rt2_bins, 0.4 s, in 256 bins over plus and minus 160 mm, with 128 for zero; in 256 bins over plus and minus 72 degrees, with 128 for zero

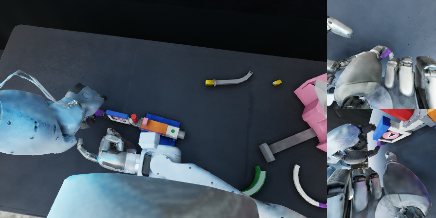R 369 181 57, 80 58 -17, 44 -75 -49, 73, tips -63 -51 200, -62 -135 201, -27 -76 98, -7 -80 92, 11 -87 83. L 442 205 30, 7 20 -98, 99 -17 4, 15, tips -44 85 193, -45 109 194, -22 76 100, -3 78 94, 16 85 83. Camera 201 -15 773, 33 2 -94, 5 -100 0

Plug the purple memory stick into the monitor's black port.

0 128 128 128 128 128 128 53 128 128 128 128 128 128 128 128 128 128 128 128 128 128 128 127 124 128 128 128 128 255 128 128 128 128 128 128 128 128 128 128 128 128 128 128 128
